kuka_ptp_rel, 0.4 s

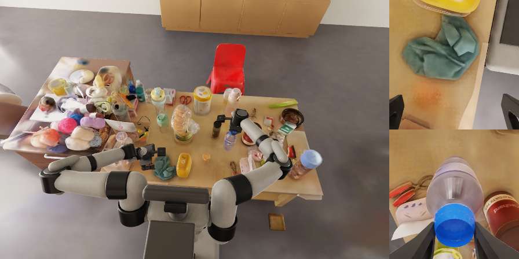R joints -61 50 -57 -92 -8 40 -79, 502 -257 271, -1 1 -100, 98 -18 -2, 36. L joints -60 82 -81 -132 19 32 -33, 315 182 219, 13 -30 -95, -98 -15 -9, 89. Camera -165 -45 1263, 56 1 -83, 5 -100 2

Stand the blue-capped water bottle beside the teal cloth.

R: PTP_REL {A1 -1.44, A2 -0.65, A3 -1.14, A4 -2.87, A5 0.66, A6 3.73, A7 -0.36}
R: GRIP(0.0)
L: PTP_REL {A1 1.19, A2 1.62, A3 0.11, A4 1.06, A5 1.88, A6 -5.36, A7 2.56}
